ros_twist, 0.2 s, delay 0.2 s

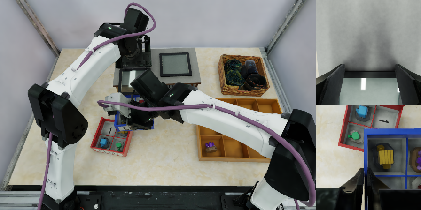R 237 96 145, -3 72 -69, 100 6 1, 4. L 492 100 172, 60 5 -80, 6 -100 -1, 80. Camera -5 -5 709, 50 2 -87, 0 -100 -2

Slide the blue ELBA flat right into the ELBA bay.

right_twist: {linear: {x: 0.020, y: 0.004, z: 0.014}, angular: {x: -0.04, y: 0.01, z: -0.01}}
right_gripper: {position: 0.000}
left_twist: {linear: {x: 0.000, y: 0.000, z: -0.002}, angular: {x: 0.00, y: 0.00, z: 0.00}}
left_gripper: {position: 0.080}
